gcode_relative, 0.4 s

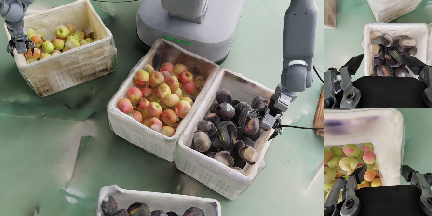R 457 -689 249, 11 -14 -98, 69 -70 17, 84. L 563 485 401, 34 -12 -93, -20 -98 6, 101. Camera 1193 262 1496, -48 -13 -86, -33 94 4

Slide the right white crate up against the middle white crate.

T1 G91 G1 X0.6 Y30.8 Z0.3 A2.9 B1.4 C1.8 S83.1
